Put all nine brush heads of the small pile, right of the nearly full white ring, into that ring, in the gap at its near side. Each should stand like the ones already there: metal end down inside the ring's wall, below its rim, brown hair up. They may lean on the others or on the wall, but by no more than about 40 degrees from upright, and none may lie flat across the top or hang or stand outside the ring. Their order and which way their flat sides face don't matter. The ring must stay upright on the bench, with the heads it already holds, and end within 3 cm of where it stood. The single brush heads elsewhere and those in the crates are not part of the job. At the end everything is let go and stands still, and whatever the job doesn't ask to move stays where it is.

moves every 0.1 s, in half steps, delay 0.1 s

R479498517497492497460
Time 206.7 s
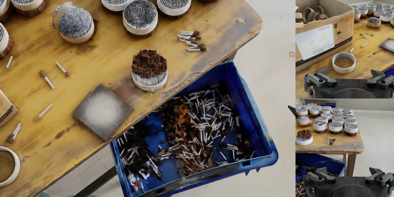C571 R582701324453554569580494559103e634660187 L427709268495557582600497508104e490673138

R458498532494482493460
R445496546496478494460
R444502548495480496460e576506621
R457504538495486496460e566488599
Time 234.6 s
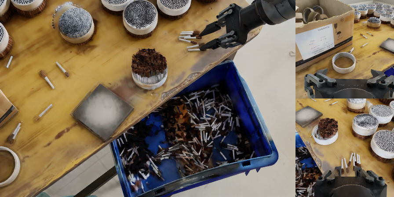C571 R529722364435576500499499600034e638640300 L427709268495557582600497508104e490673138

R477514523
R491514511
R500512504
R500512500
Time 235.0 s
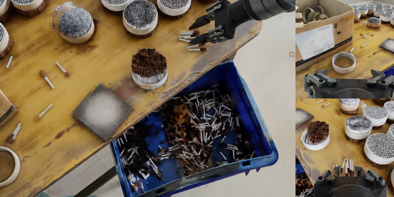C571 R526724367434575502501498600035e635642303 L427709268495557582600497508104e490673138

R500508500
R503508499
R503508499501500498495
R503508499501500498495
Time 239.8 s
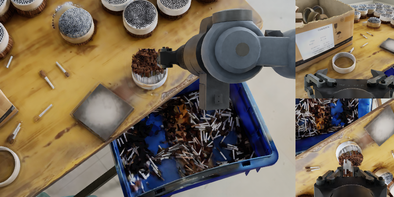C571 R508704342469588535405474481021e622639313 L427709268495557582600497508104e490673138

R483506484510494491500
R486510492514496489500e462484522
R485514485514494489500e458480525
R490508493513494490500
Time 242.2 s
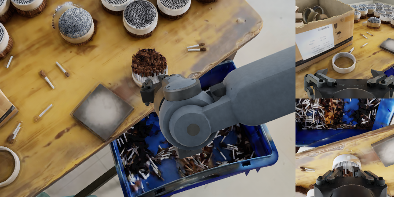C571 R504716336482582554405500469021e600633323 L427709268495557582600497508104e490673138

R501502503502500501514
hold
hold
R501500498500500500494
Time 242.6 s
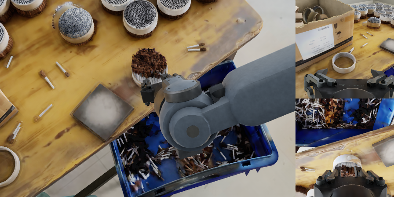C571 R504716337482582555405500469034e599630324 L427709268495557582600497508104e490673138

R501500498500500500494
R501500498500500500494
hold
hold
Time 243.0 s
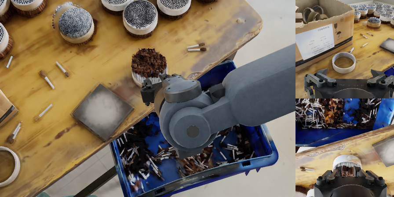C571 R504716337482582555405500469027e599630324 L427709268495557582600497508104e490673138

hold
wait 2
R502492496
R503484493499504502500
R505462483495516511500e499466506
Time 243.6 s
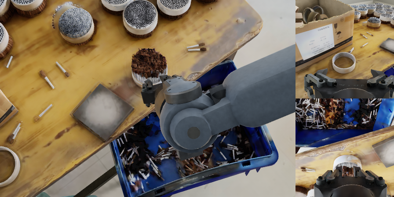C571 R504715336483582555405500470026e599629324 L427709268495557582600497508104e490673138

R507446475493528521500e502460505
R502458486498518514500
R499486493
hold
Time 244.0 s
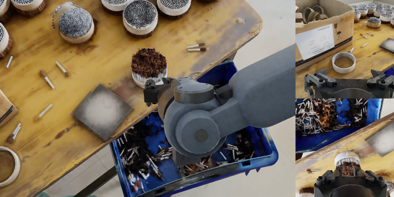C571 R505708332482582555402490482026e602625324 L427709268495557582600497508104e490673138

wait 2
R514490513487502510500
R531480524474506519500
R552480547471510522500
R551488549472508523500e621486444
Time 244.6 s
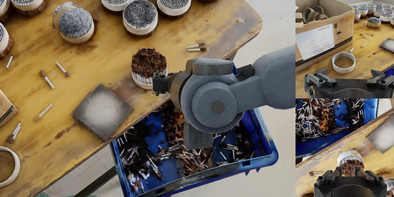C571 R510706336474587542403478487026e614624319 L427709268495557582600497508104e490673138

R541496542483508514500
R542502545484506512500
R543506545480504515500
R558510561481510513500
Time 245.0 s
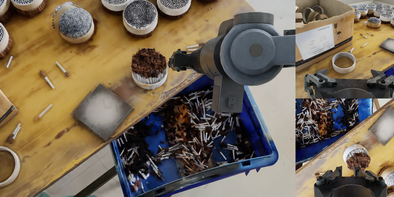C571 R517706342466589531406467492026e629622312 L427709268495557582600497508104e490673138

R553516554480508515500
R554522556478508516500
R556524555479510513500
R548526550478510514500
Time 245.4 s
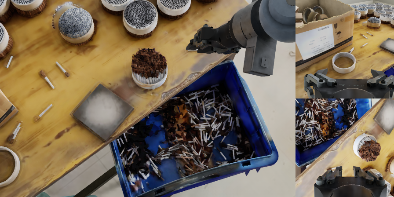C571 R528709353457588517411455504026e640623304 L427709268495557582600497508104e490673138

R539530541478508514500e514520484
R538530538482508512500e508522491
R524520526490506509500
R516510514474542508500
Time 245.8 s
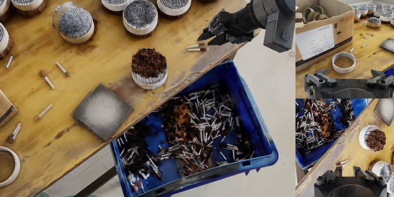C571 R533713358450586509415449512026e641625302 L427709268495557582600497508104e490673138

R505502504454578510500
R505502502448590508507
R505502502448588508507
R503502499448588510505e504530491
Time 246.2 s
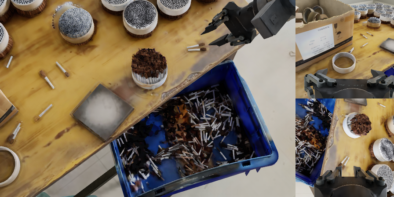C571 R534714360448585509441457568030e642627301 L427709268495557582600497508104e490673138

R504504500448588510500e505536489
R506514501462552512500
R508522508480516511500
R514524513485506509500
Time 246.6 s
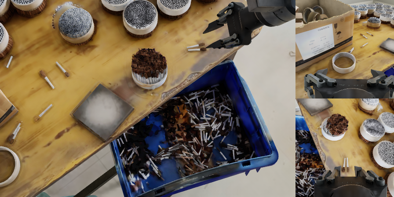C571 R534715360446584507483481597032e642631299 L427709268495557582600497508104e490673138

R510518511488504508500
R510516511490504507500
R508510508494502504500
R505510504491502505500
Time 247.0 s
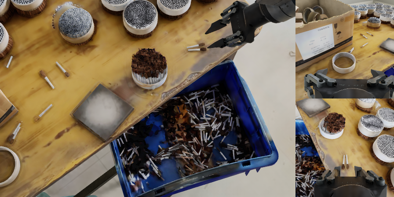C571 R536718361441581501486488598032e641634300 L427709268495557582600497508104e490673138

R501512503486504511500
R505516504484506512500
R508516506485506509500
R506510507491504505500
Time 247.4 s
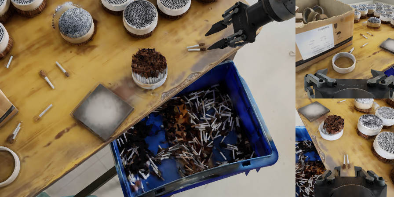C571 R536720361435576495489497599032e640635300 L427709268495557582600497508104e490673138

R505506504
R503502503
hold
hold
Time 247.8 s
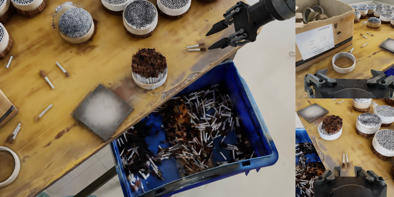C571 R536720362435575494490499599032e639636301 L427709268495557582600497508104e490673138

R488504497500496500495
R475506493500494500495
R471508492500492500492
R476512494501492498492
R487516499501496498493
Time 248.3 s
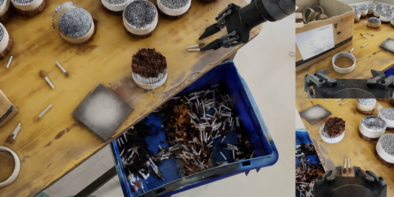C571 R531722360435575491484499599024e637638303 L427709268495557582600497508104e490673138

R494516499
R502514501
R502512501
R502508501
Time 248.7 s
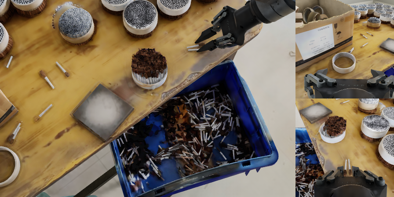C571 R530724360435575490484499599021e635638304 L427709268495557582600497508104e490673138

R502506501
R502506501500500500495
R502506501500500500495
R504506500500502500492
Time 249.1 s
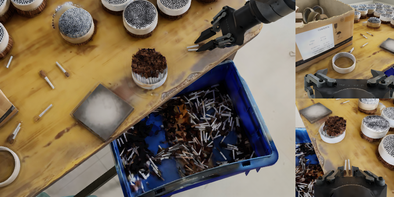C571 R529724360435575490484498599017e635639304 L427709268495557582600497508104e490673138

R504506500501502498492
R504506500501500498493
R504506500501500498495
R504504502500500500495
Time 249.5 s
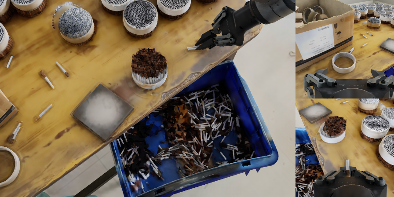C571 R529724360435575491484498599008e635639304 L427709268495557582600497508104e490673138

R504504502500500500495
R504504502500502500495
R503504499499502497495
R504504500499500497506
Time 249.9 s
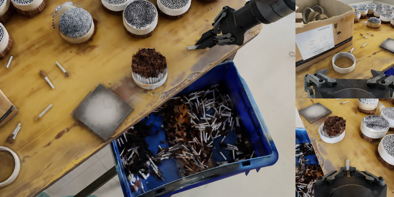C571 R529724360435575491484498599007e635639304 L427709268495557582600497508104e490673138

R503494499503496499500
R503486499504494500500
R503454499514484502500
R502430501523474503500
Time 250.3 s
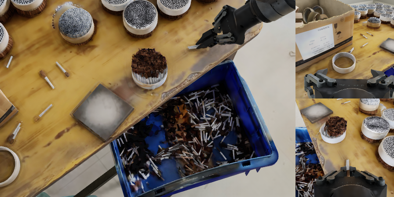C571 R530721360435576490479494598007e636637304 L427709268495557582600497508104e490673138

R499448502516482503500
R497482501505494502500e504504495
R502502496e502510496
hold
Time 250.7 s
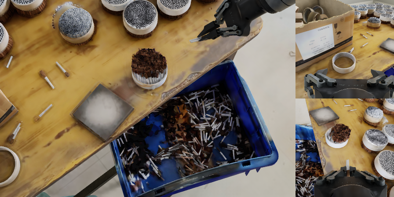C571 R530714360435575491471487595007e638635303 L427709268495557582600497508104e490673138

hold
hold
R502502501529466504500
R502502501556432507500
R501500498564422509500
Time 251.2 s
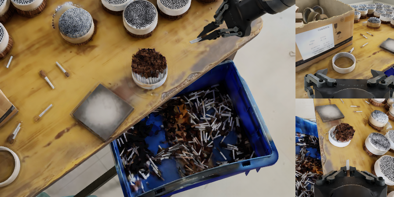C571 R530714359435576490449468580007e638636303 L427709268495557582600497508104e490673138

R499498502565422511500
R500498500565420511500e500516496
R500500500565422511500e499496502
R492482494548454495500
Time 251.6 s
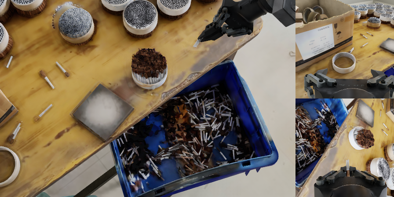C571 R529714360435576490424437516007e638635303 L427709268495557582600497508104e490673138

R493462486534486478500
R465446469532494477500
R453454453532492477500
R444466443529492478500
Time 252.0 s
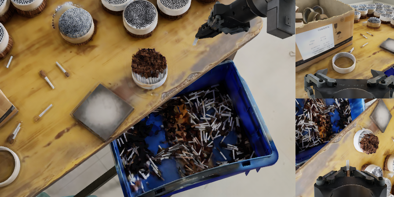C571 R528708358448586504414448500007e638631303 L427709268495557582600497508104e490673138

R440474438526492481500
R452484450519494487500
R453490453519494487500e463518525
R452496455523496482500e445524535
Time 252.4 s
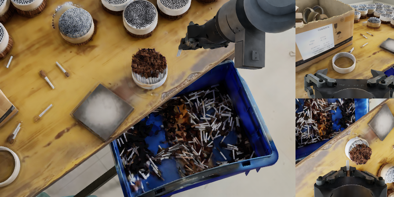C571 R518704349460590518408462489007e633630308 L427709268495557582600497508104e490673138

R450496450519494487500
R459504458517494486500
R468508473520496485500
R465508469517494486500
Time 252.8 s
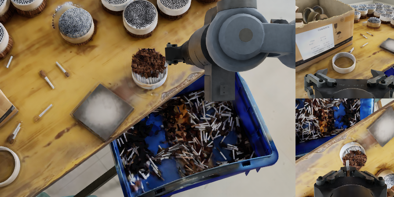C571 R510704342471590531405475483007e623634314 L427709268495557582600497508104e490673138

R480506480510498491500
R483508488513498490500
R490512493515498487500e452476525
R486514487512496488500e451468527
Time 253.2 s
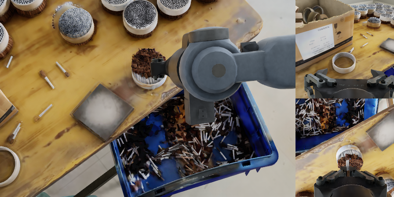C571 R506706339478589540403485479007e613635319 L427709268495557582600497508104e490673138

R492508499513498490500
R495510498510498491500
R496512500514498489500e455472517
R498512504519498487500e440460522
